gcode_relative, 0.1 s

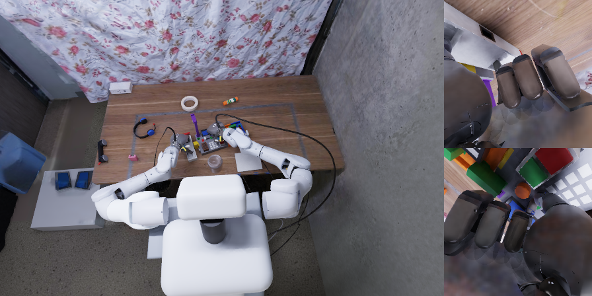R 557 12 33, 10 3 -99, -95 -30 -10, 0, tips -37 -151 228, -39 -159 232, -20 -140 138, -1 -142 133, 16 -149 128. L 502 160 30, 1 -1 -100, 96 27 1, 65, tips -92 126 214, -96 208 218, -43 152 124, -25 150 119, -8 162 111. Camera -192 -21 1305, 47 -1 -88, -6 -100 -1

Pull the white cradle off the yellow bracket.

T2 G91 G1 X-1.1 Y4.2 Z0.1 A0.0 B0.0 C0.0 S21.0
